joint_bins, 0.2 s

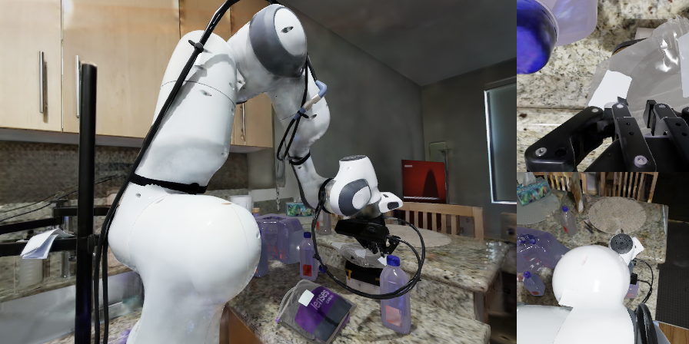R joints 14 13 -12 -133 12 172 -8, 625 0 141, 43 0 -90, 0 100 0, 19. Camera -80 -289 404, 61 79 3, 79 -61 -3

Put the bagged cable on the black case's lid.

126 131 130 128 131 131 126 0
